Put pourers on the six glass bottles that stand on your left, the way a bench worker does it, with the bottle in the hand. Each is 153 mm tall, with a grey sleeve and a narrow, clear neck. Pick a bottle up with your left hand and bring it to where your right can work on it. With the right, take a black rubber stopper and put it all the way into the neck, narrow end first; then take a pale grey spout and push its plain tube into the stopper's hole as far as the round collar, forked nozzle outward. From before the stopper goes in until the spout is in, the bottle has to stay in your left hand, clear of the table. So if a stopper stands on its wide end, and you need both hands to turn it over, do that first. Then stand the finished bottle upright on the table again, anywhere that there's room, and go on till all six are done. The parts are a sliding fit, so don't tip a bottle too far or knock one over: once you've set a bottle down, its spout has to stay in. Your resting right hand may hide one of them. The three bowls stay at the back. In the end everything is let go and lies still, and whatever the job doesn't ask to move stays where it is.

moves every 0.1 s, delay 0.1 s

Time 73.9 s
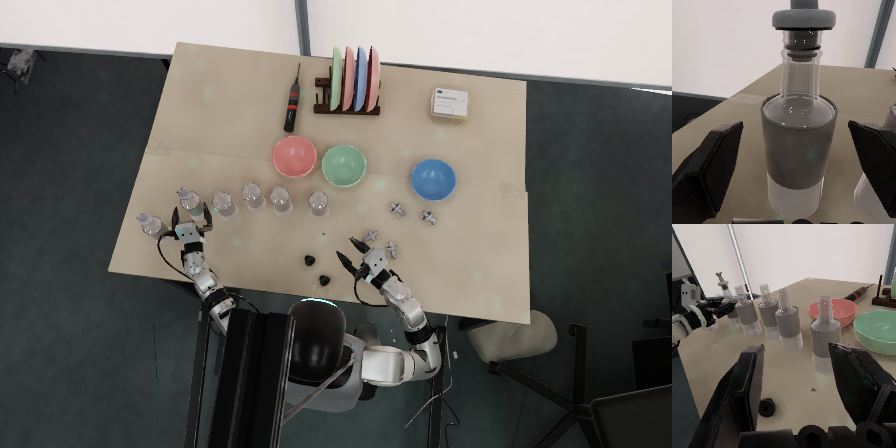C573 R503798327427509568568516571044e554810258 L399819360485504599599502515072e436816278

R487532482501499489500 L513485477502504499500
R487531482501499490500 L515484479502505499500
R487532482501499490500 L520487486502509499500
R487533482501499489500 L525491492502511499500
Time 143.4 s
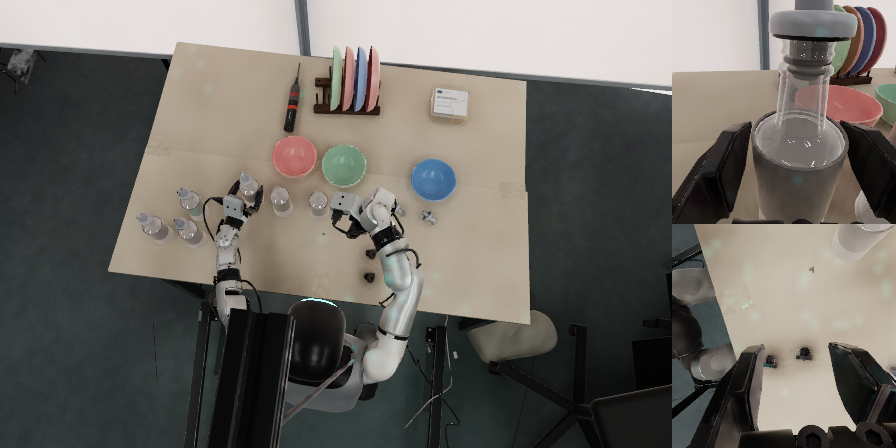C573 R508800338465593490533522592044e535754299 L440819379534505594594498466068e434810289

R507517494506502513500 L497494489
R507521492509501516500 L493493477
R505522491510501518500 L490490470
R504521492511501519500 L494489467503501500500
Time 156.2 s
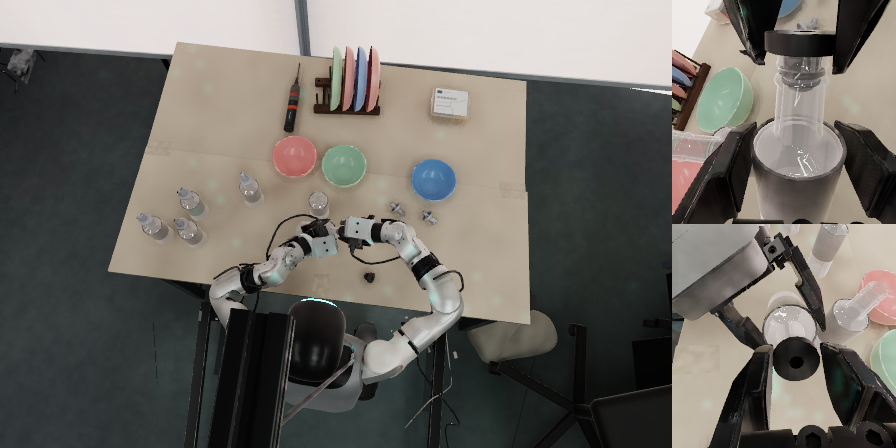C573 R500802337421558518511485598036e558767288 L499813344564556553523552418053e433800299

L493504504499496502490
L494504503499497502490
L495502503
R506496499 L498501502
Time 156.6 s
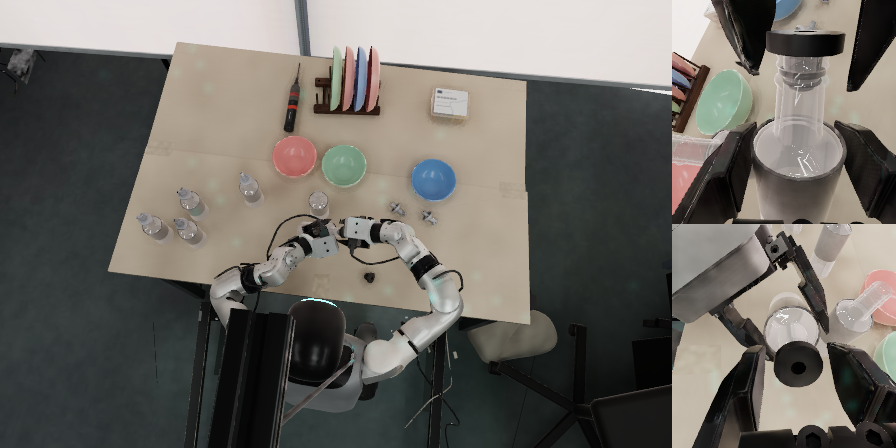C573 R500803337421559517511485598042e558767288 L498813344563557553524551418053e433800299

R511492498 L498501501
R519488497501501500500
R523485497501502501500
R526491503502506501500 L500500501503498499490
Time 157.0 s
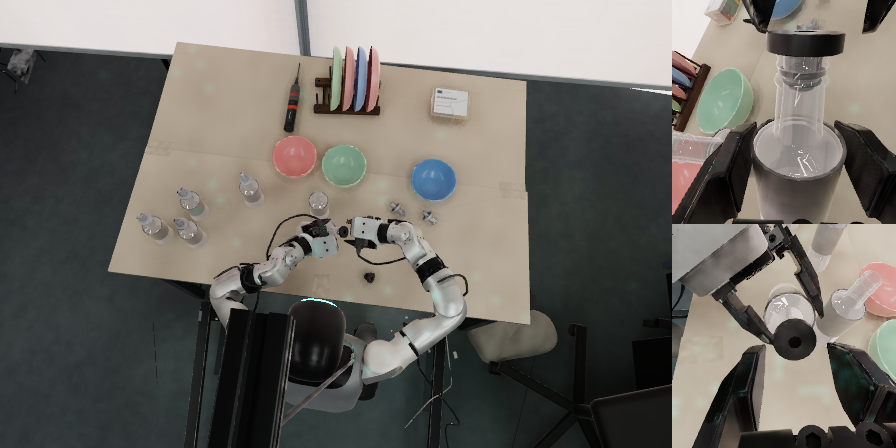C573 R506801337422560519513486598042e560766286 L498813344563557554524552418053e433800299

R525500508502509501500 L500500501505496499490
R525512515502514501500 L502498500510492498490
R525520520503517501500 L504497498513490497490
R516515515502512501500 L502498498510493498490
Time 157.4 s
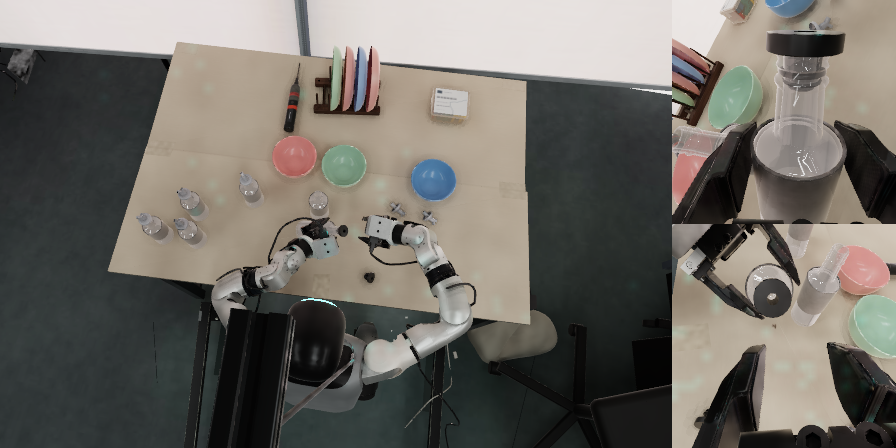C573 R515802340425559530525484595042e563766282 L498813345559551562531557424053e434802297

R517515516503513501500 L501497499511492498490
R519519519503515500500 L502497500514490497490
R515516514502511500500 L503499498511492497490
R516515515502512500500 L503497498512492497490
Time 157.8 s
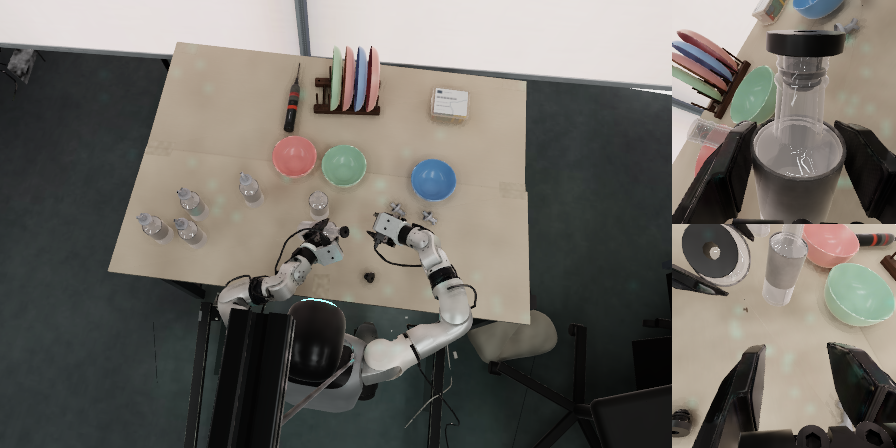C573 R521809346431558544541482589042e563770282 L498813345553540575541566436053e437807295

R520519518502515501500 L503496498515490497490
R515516514501512501500 L504498497511492498490
R517515516502513501500 L502498499512491498490
R520518518503515501500 L502497499514489497490
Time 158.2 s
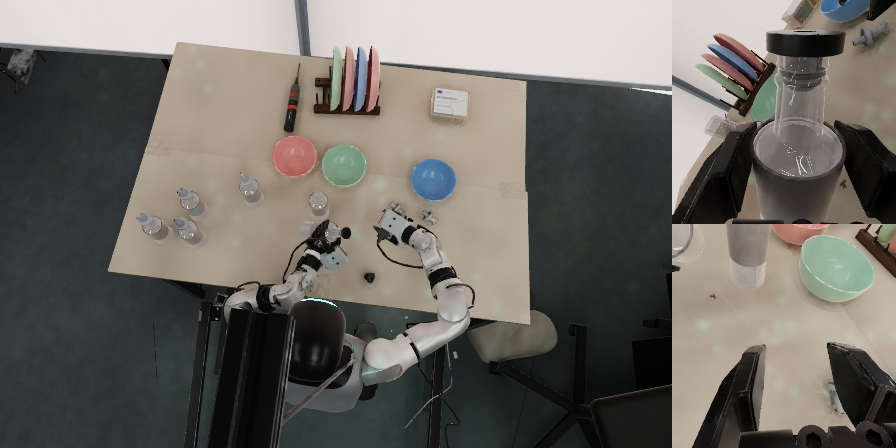C573 R527815351438557554553480582042e563773283 L498812345544526586550572452053e441812291

R516515514502512501500 L503499497511493498490
R517513515502512501500 L504497497512493498490
R518514515502513501500 L504497497513492497490
R517515514502513501500 L504499497511492497490
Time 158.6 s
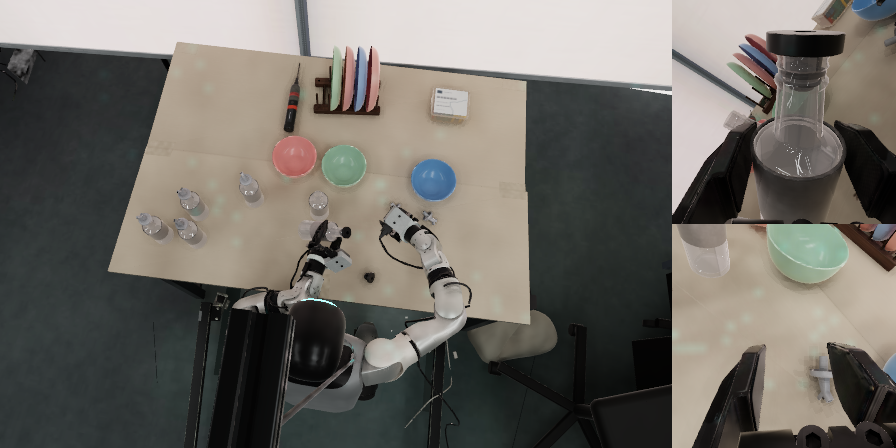C573 R533822356447556564565478573042e562777284 L498811345534512593556577469053e444815288

R516511513502511501500 L504498496510494498490
R513509512502510501500 L504497496509495498490
R512508510502509501500 L505498496508496498490
R511506508502507501500 L505499496506497498490
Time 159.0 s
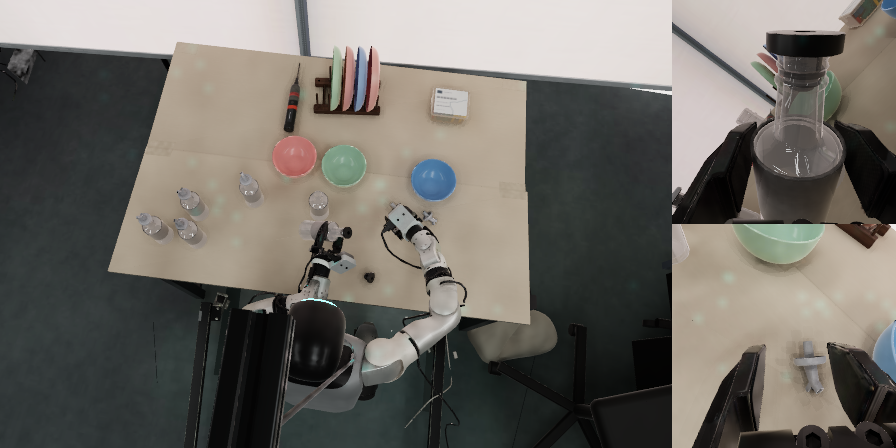C573 R537827360456555571574477564042e560781286 L498810345525500597561578484053e448817285

R509505507501506501500 L505499495505498499490
R507503506501504501500 L505499495504499499490
R506503505501504500500 L505499495504500499490
R506504504501504500500 L506499495503500498490
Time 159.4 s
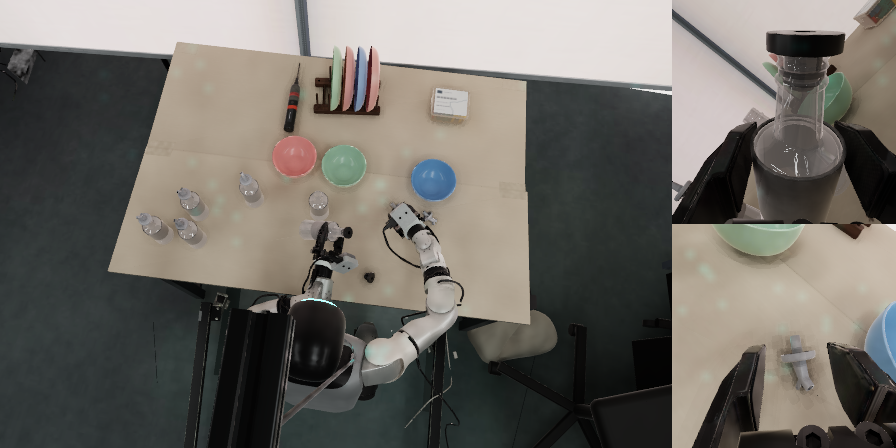C573 R540829362460554574577476559042e558783287 L497810345520494598562578492053e450818284

R506504504501505501500 L506499495504499498490
R505503504501504501500 L506499495503499498490
R503501503 L505500495
R502500501 L505499495
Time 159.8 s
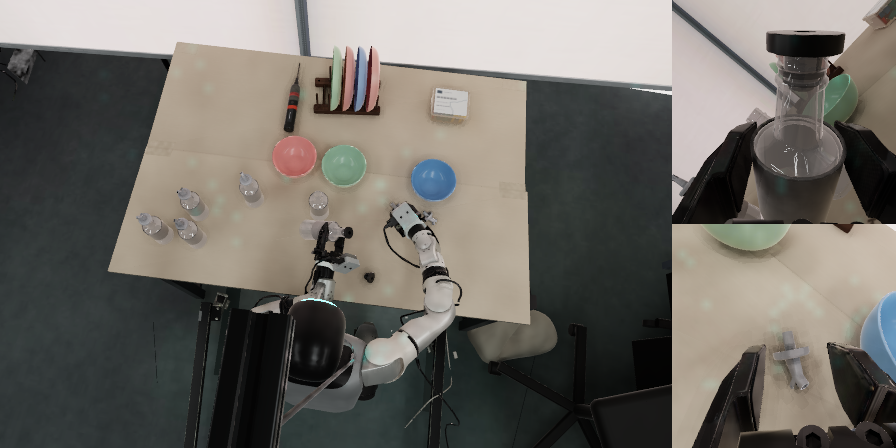C573 R541830364463553576579476556042e558785287 L498810345517491598563578496053e451818284

L505499495
L505499495
L505499495
L505499496
L503499497
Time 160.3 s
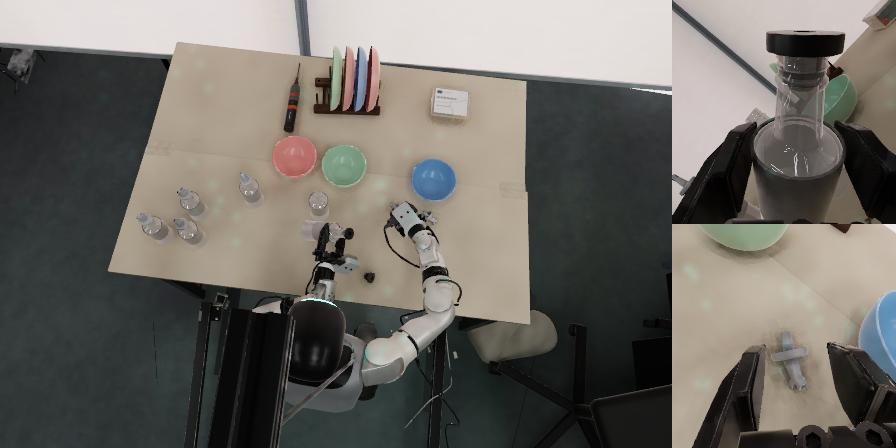C573 R542830364463553576580476555042e557785288 L498810345518490598563578496053e452819283

L502499498
hold
hold
hold
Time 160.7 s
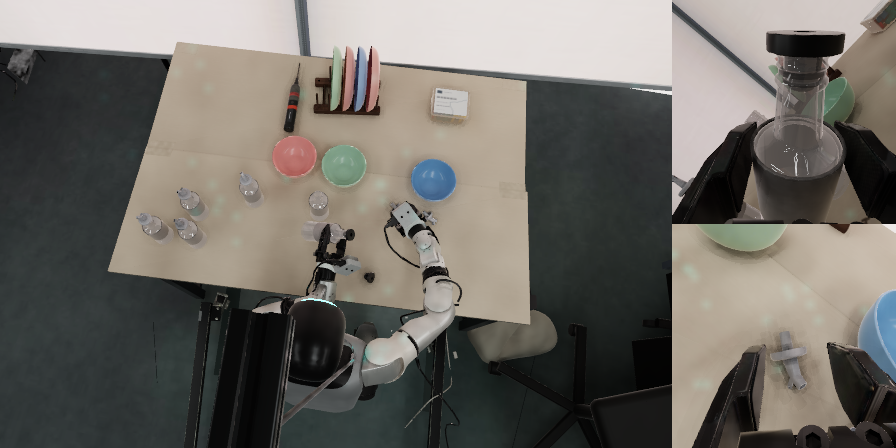C573 R542830364463553577580476555042e557785288 L499810344518490598563577496053e452819283

R500503501499500499500
R499505502498500498500
R499510503496500496500
R498513504495500495500
R499509503497500496500
R501508503498500496500
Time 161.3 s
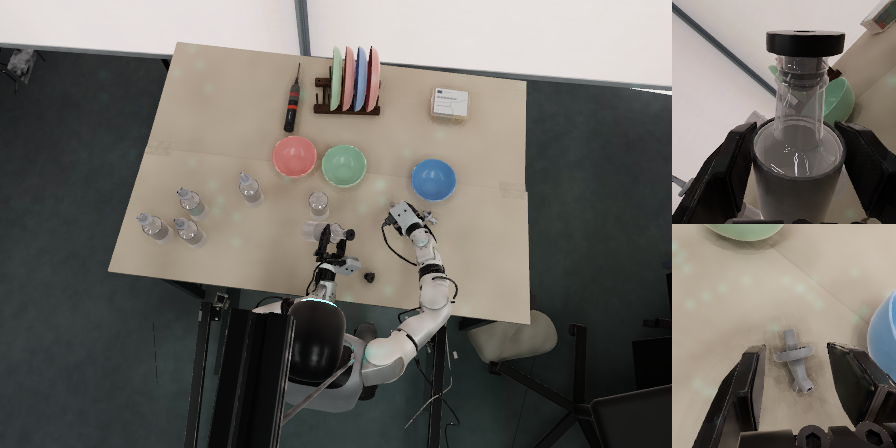C573 R541833365465556575580477555042e555786290 L499810344518490598563577496053e452819283

R500507503498499497500
R500509504498499497500
R500508504
R500507504
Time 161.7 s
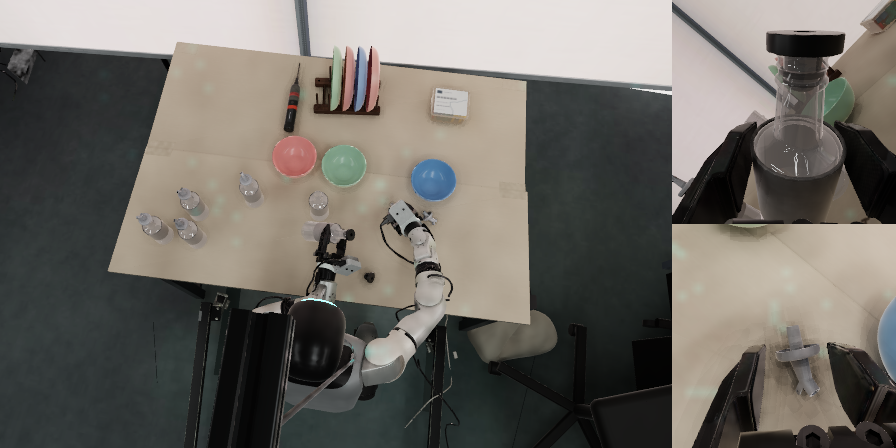C573 R541836366466559573580477556042e553788291 L499810344518490598563577496053e452819283

R501506502
R501506501
R500505501
R499504501500499498480
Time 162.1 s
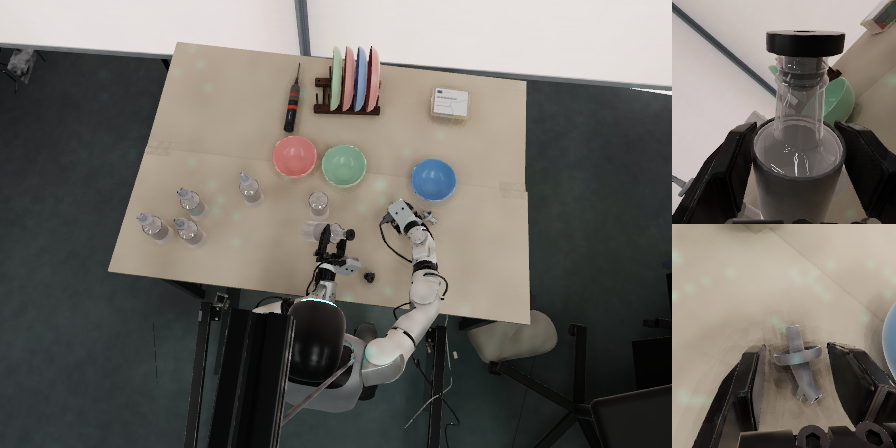C573 R541838367466559574580476555042e550790292 L499810344518490598563577496053e452819283

R500502500500499498480
R500502499499499498489
R499502499499499499490
R500502499499499499490
hold
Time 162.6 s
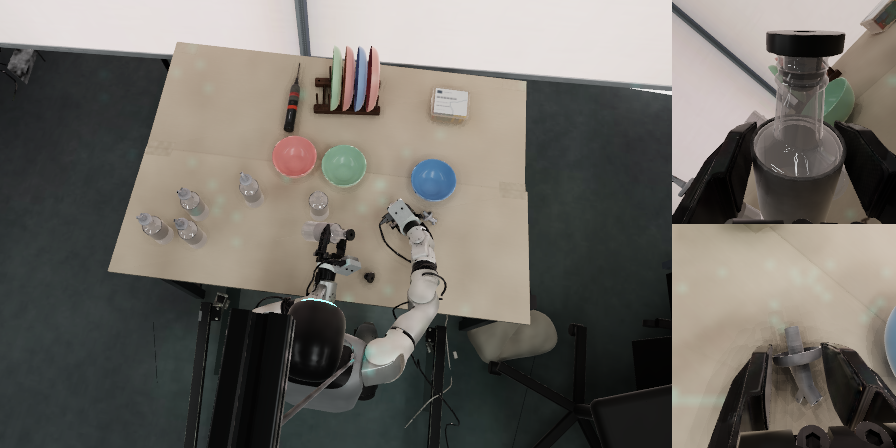C573 R541838367466559574580476556032e549790293 L499810344518490598563577496053e452819283

hold
hold
hold
R499496499
R499491499
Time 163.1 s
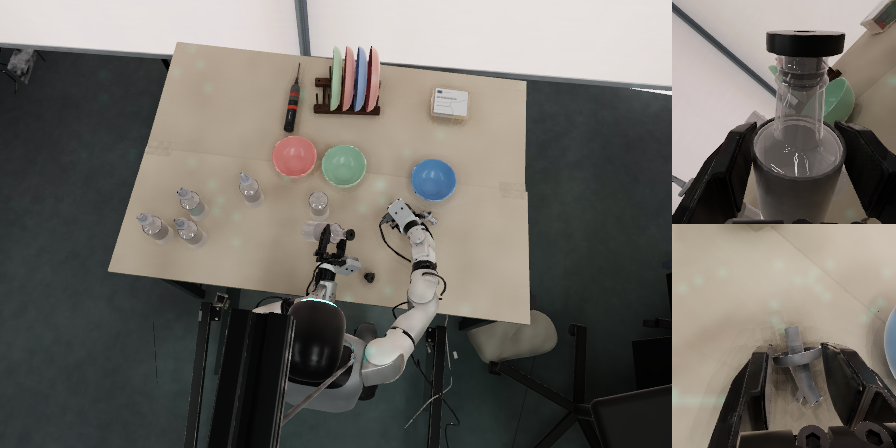C573 R541838367467559573579475556032e550789293 L499810344518490598563577496053e452819283

R497479495497499498490
R494468493496498496490
R490465486492497493490
R484469480488495492490
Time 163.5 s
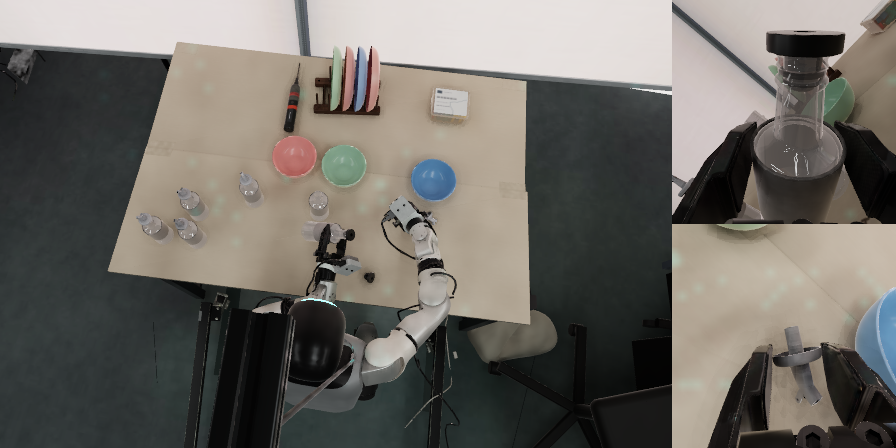C573 R542830365470564571577473557032e555782291 L499810344518490598563577496053e452819283

R486477482489496494490
R487479481487496493490
R488474480486496491490
R491479484489497493490
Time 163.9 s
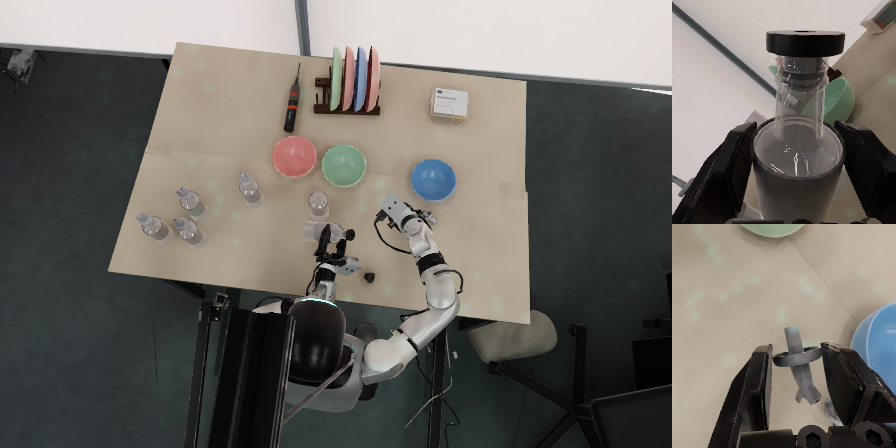C573 R538820360474576559570473566032e557770290 L499810344518490598563577496053e452819283

R491481482488497493490
R489478481486496491490
R486472480484495488490
R486477478482495487490
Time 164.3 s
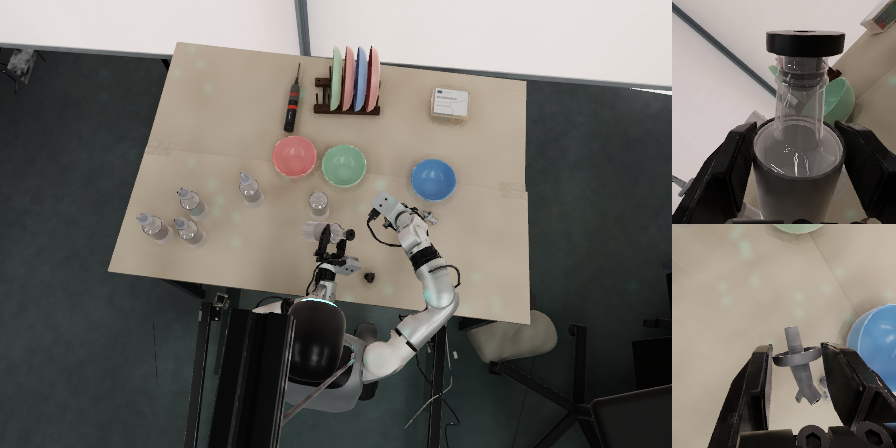C573 R534811353481587545564476573032e553760291 L499810344518490598563577496053e452819283

R488480478482496486490
R487482478483496486490
R485484476484496486490
R483485475484496486490
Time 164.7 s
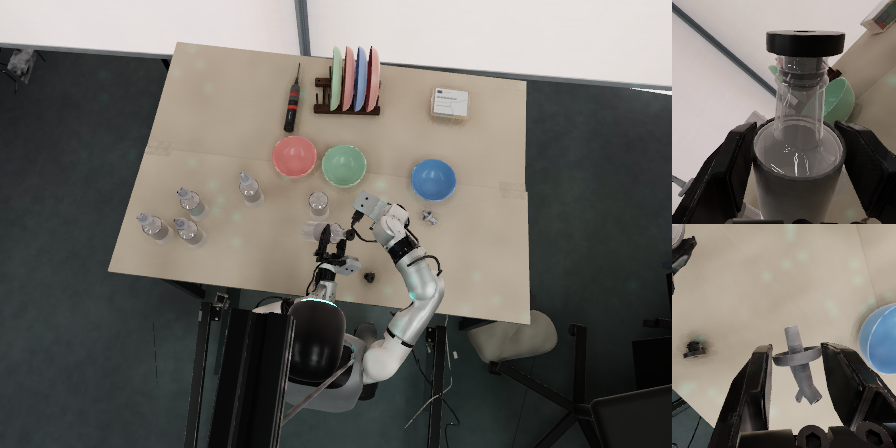C573 R527804345494597524554483582032e543752295 L499810344518490598563577496053e452819283

R490490484490498491490
R491492487492499492490
R488493487492499493490
R486492487492498492490
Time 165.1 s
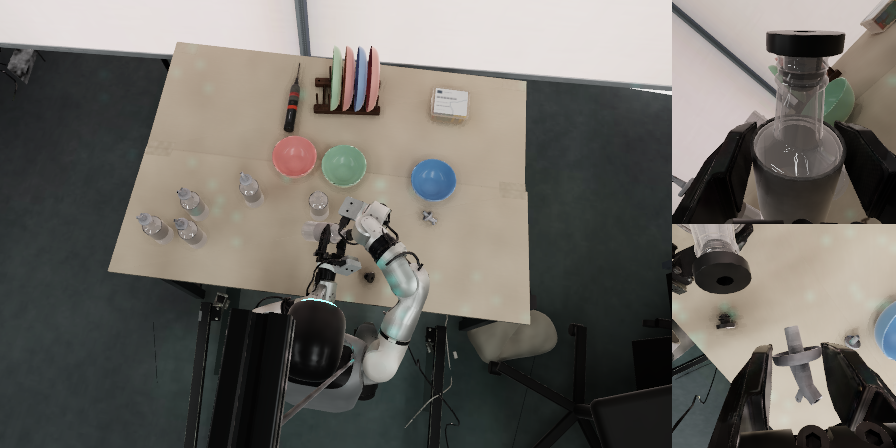C573 R521800338505599509549490587032e535747296 L499810344518490598563577496053e452819283

R493494492495499495490
R494496495497500496490
R493498496498500497490
R491498497498499497490
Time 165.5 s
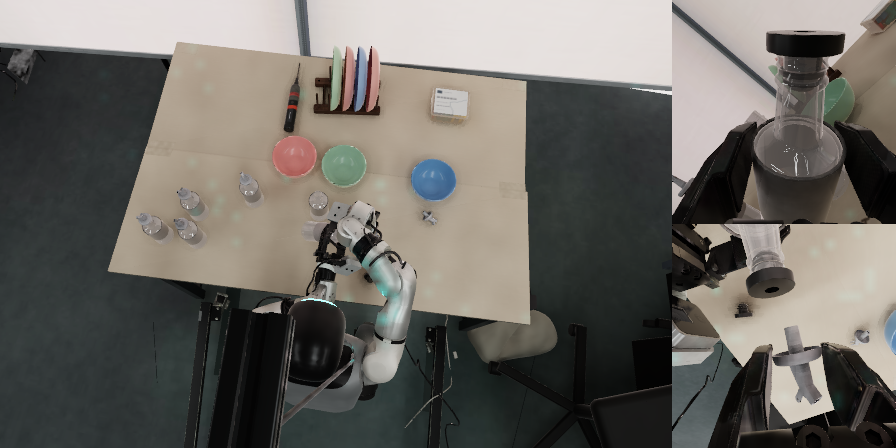C573 R517799334512599501546494589032e528745296 L499810344518490598563577496053e452819283

R494498499498499498490
R495499501
R495501504
R495502504
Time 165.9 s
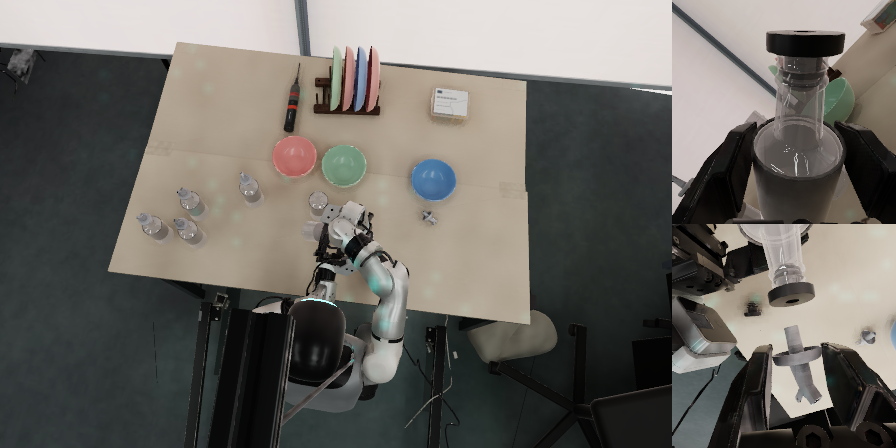C573 R514799333514599498545496589032e524746297 L499810344518490598563577496053e452819283

R496502504
R497502504
R498501504
R499501503
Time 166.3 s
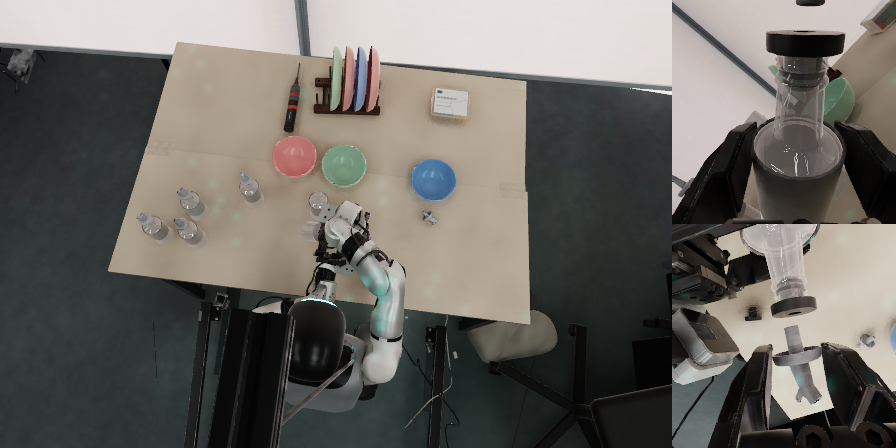C573 R512800333515599498545495589032e523747297 L499810344518490598563577496053e452819283

R500500502
R500500502
hold
hold
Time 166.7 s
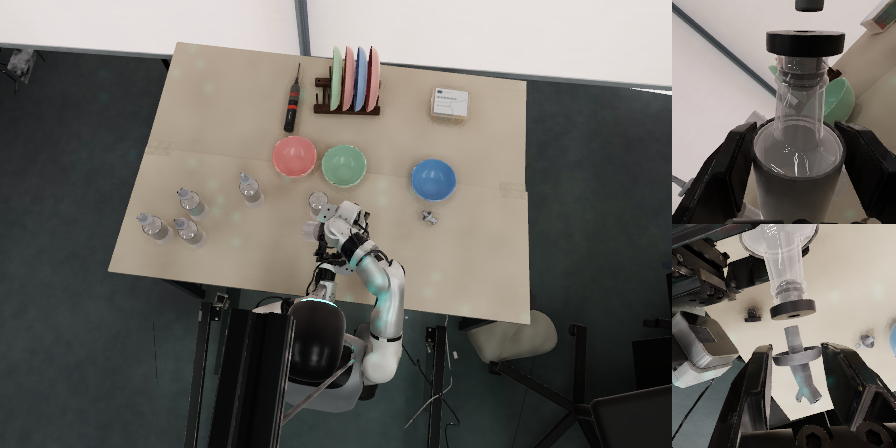C573 R512800333514599498545495589032e523747297 L499809344518490598563577496053e452819283

hold
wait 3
R499500501501501499490
R498500502
R498500501
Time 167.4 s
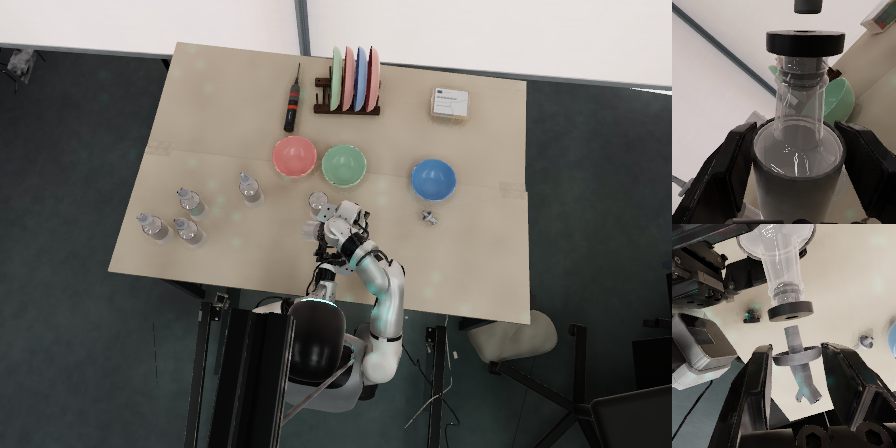C573 R512800334515599499545494589032e522747298 L499809344518490598563577496053e452819283

hold
R500501500
R499501500
R498502500
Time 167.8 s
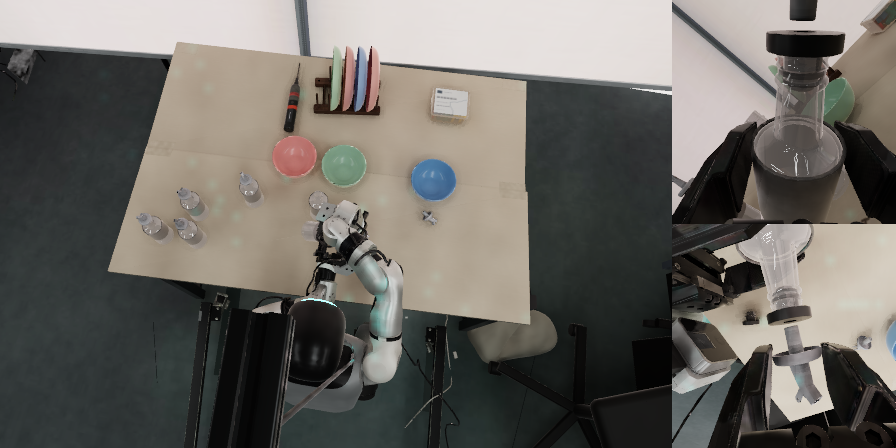C573 R511800334515599500545494589032e522747298 L499809344518490598563577496053e452819283

R498502500
R496504501
R495505502
R496503501
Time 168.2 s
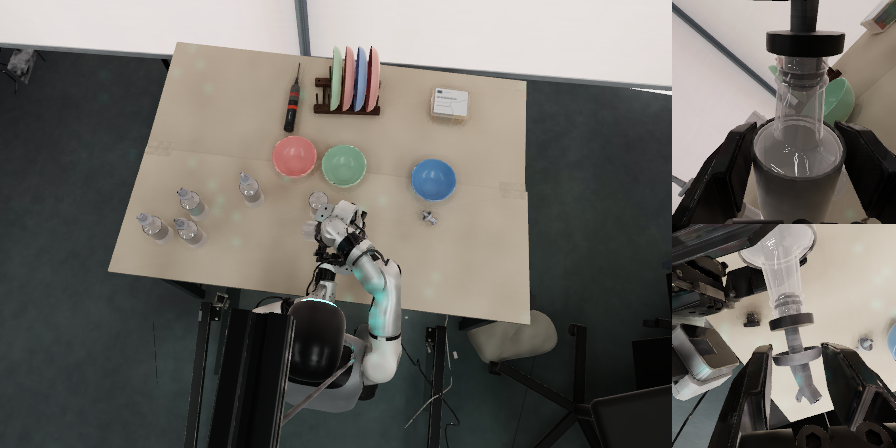C573 R510801334515599499545494589032e521748298 L499809344518490598563577496053e452819283

R496503502
R494504502
R495504501
R495503502
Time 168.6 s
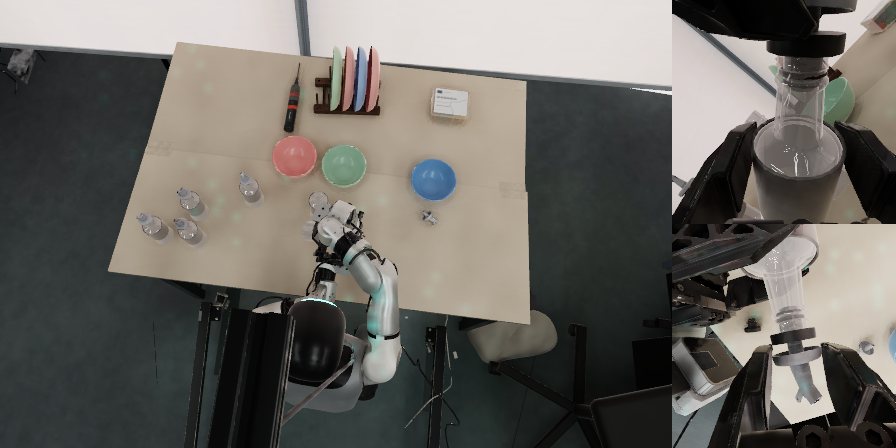C573 R509803335515599499545494589032e519750299 L499810344518490598563577496053e452819283

R495504502
R496503502
R496503501
R495504502
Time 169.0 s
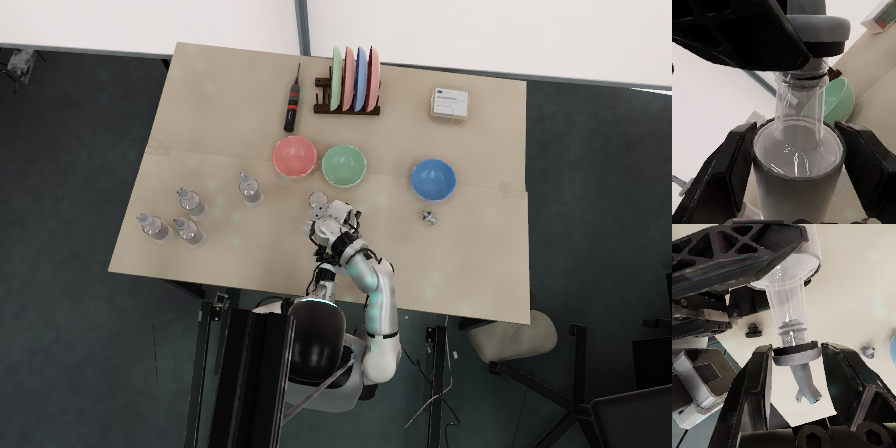C573 R507804336515599499545494589032e517751299 L499809344518490598563577496053e452819283

R495503501
R497502501
R498501500
hold
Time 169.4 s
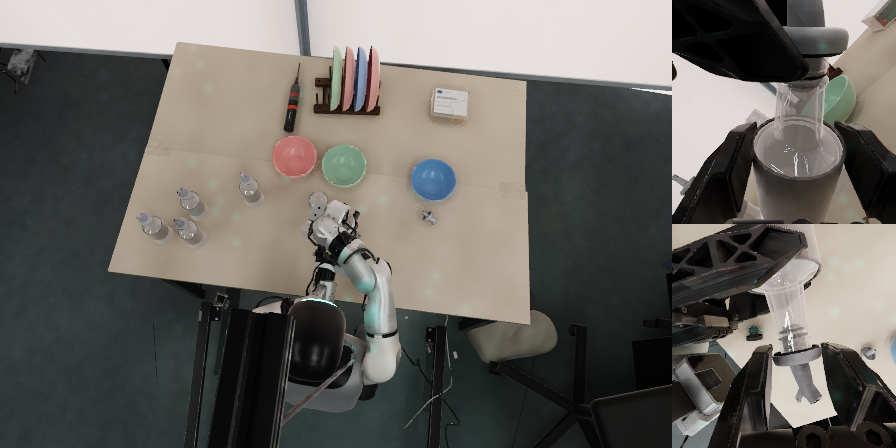C573 R507805336515599499546493588032e516752299 L498810344518490598563578496053e452819283

hold
hold
R499501500500500500514
R499501500500500500513
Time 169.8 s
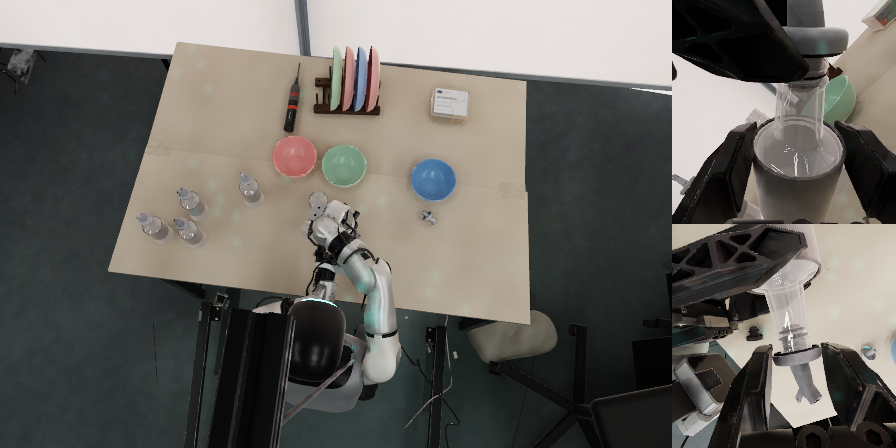C573 R506805336515599499546493588034e516752300 L499810344518490598563578496053e452819283

R499500499500500500508
R501499500 L497501502
L497501501
L498501501
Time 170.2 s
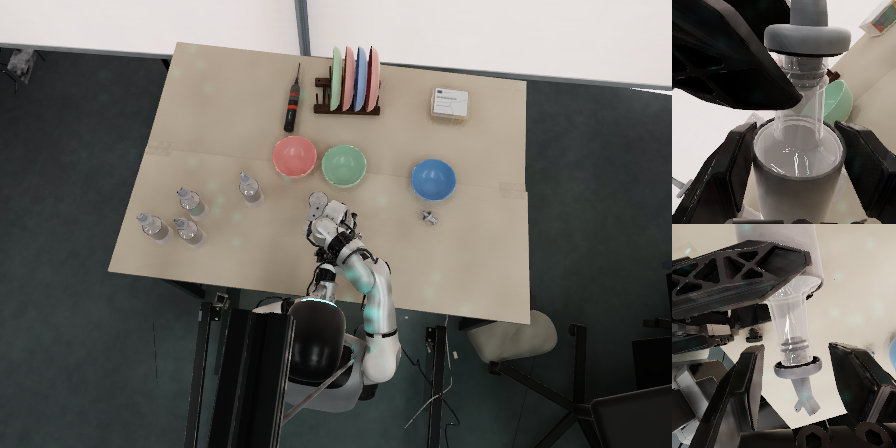C573 R506805336515599500545493589044e516752299 L499809344519490598564577496053e452819283

R503494499 L498501501
R505489498
R508481496
R511476495
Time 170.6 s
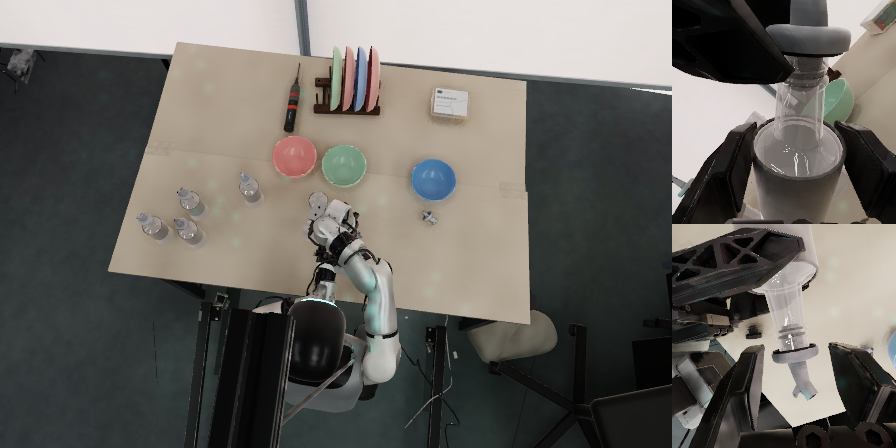C573 R507802336515599500546493589044e517750299 L499809344519490598564577496053e452819283

R511478496 L493502503
R509483497 L486503505499500498490
R505491499 L474505507498501495490
R503496500 L467504507497502493490
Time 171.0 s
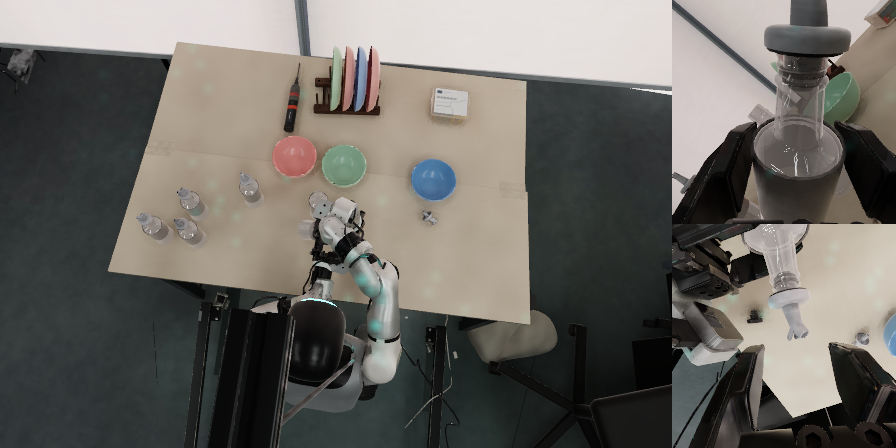C573 R510795334514599499546494588044e519745296 L495811345518490598564577496053e449818283

R502499501 L470501506498502493490
R502499501 L471496502498502491490
R502499501 L467494498497502490490
R502499501 L463493497497501490490
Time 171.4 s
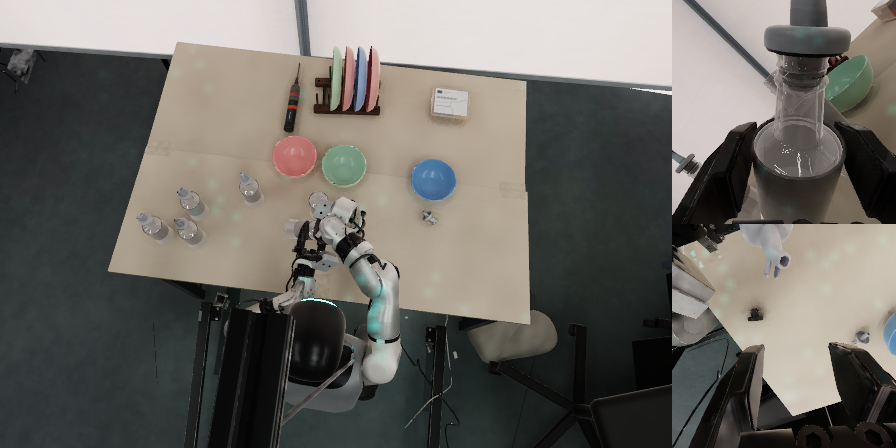C573 R510795334514599499546494589044e519745296 L483812347519493598569572492053e438817279

R501499501 L465487494497502487490
Re495497497 L466483491497502486490
Re495497497 L469481491497502487490
R499501499 L470478495496502484490
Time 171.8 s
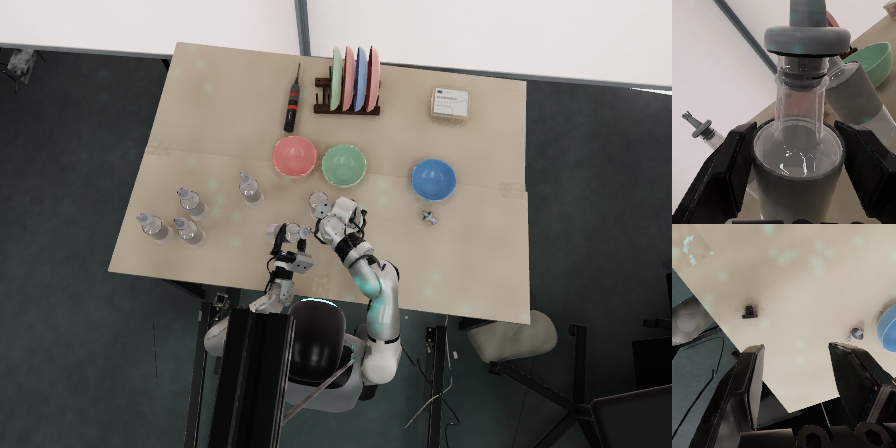C573 R511794334516599500545492589044e519744296 L470810344519496598577563488053e428812271

L469477498495502480490
L471482508494502478490
L475485516494503478490
L476495522494503478490
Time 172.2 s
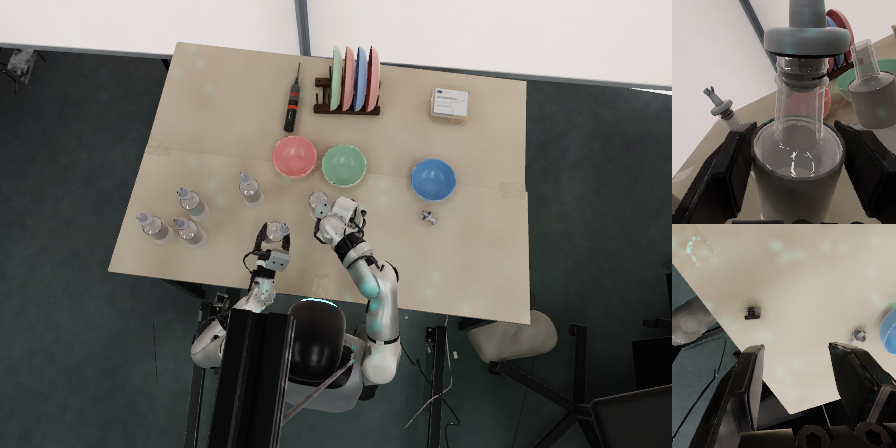C573 R511794334516599500546493589044e518744295 L460805345520499598589543482053e422808265

L474506522492502479490
L469513514492502479490
L468514506493501481490
L473510501496500486490
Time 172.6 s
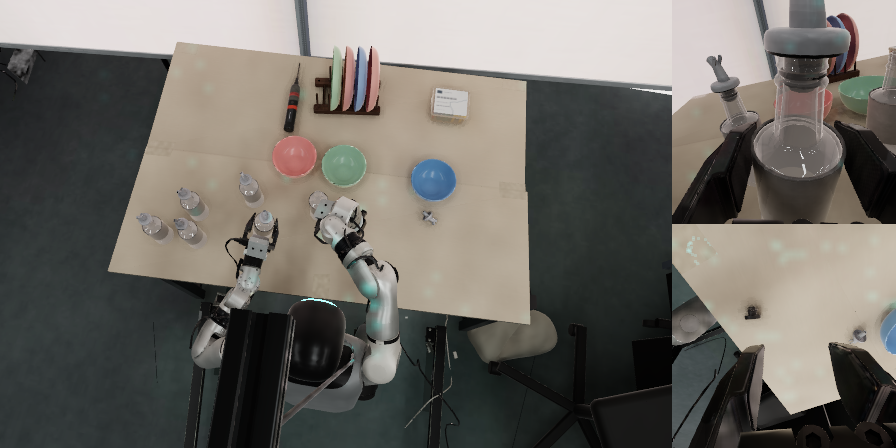C573 R511795334516599499546493589044e518744296 L451808351523504597595518476053e422808264

L479507498498500489490
L483507496499501492490
L484508495499500493490
L486505496499500494490
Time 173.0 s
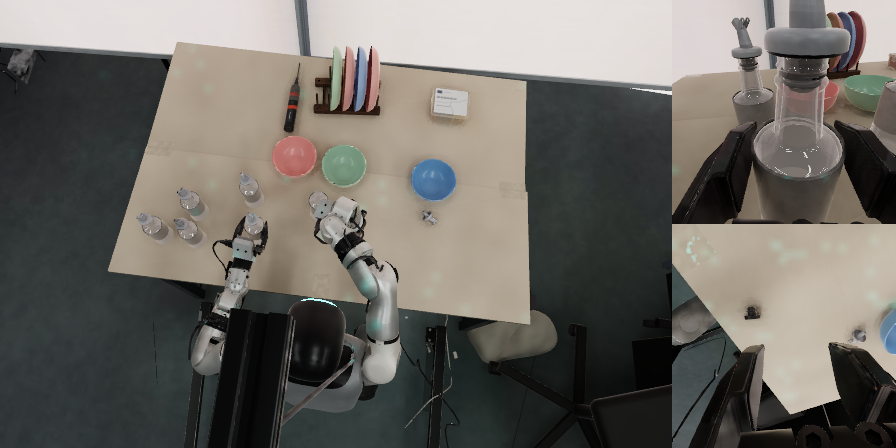C573 R511795334516599500546493589044e518744295 L445813350524505597597505476053e422808261

L490502497500500496490
Re495498498 L492503499
Re495498498 L494504499
L494507499
